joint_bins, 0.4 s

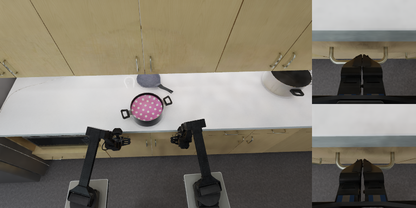R joints 9 63 26 8 -40 1, 420 -252 -105, 63 -1 -78, -2 -100 0, 0. L joints -17 63 20 -18 -34 4, 434 188 -100, 62 -3 -79, -4 -100 0, 0. Camera -86 -48 1179, 54 -3 -84, -7 -100 -1

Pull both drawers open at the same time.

135 129 160 129 106 135 0 117 125 161 129 108 113 0
